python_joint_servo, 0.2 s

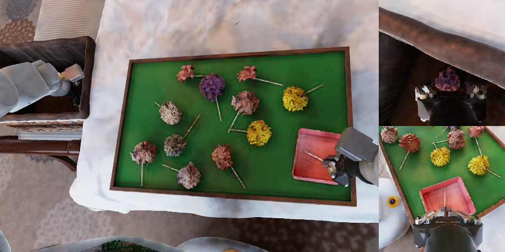R joints -119 -31 45 114 63 -12 -14, 353 -226 89, 14 39 -91, 94 -35 0, 4. L joints 166 53 -36 -39 -93 -1 26, 481 603 -110, 15 13 -98, -77 -61 -20, 82. Camera 177 -186 914, 23 34 -91, 23 -93 -28
right.servo_j([-2.085, -0.540, 0.782, 1.995, 1.105, -0.209, -0.249])
right.gripper.move(0.004)
left.servo_j([2.896, 0.926, -0.635, -0.678, -1.619, -0.025, 0.454])
left.gripper.move(0.082)

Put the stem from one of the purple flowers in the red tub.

right.servo_j([-2.061, -0.530, 0.773, 1.996, 1.095, -0.206, -0.273])
right.gripper.move(0.020)
left.servo_j([2.855, 0.922, -0.615, -0.722, -1.590, -0.030, 0.440])
left.gripper.move(0.083)
